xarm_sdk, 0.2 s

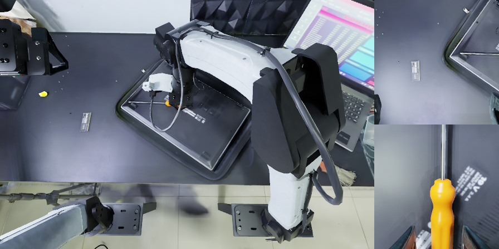R 339 28 54, -1 12 -99, 100 -3 -2, 41. L 274 277 303, 46 0 -89, 2 -100 2, 98. Camera 55 2 557, 38 0 -93, 1 -100 0
right.set_servo_cartesian([338.6, 27.9, 54.4, -179.0, -6.9, 88.2])
right.set_gripper_position(353)
left.set_servo_cartesian([274.3, 277.0, 303.4, 178.9, -27.1, 1.8])
left.set_gripper_position(850)

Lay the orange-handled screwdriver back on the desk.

right.set_servo_cartesian([341.3, 29.0, 45.1, -179.3, -7.0, 87.3])
right.set_gripper_position(363)
left.set_servo_cartesian([274.2, 277.0, 303.4, 178.9, -27.1, 1.8])
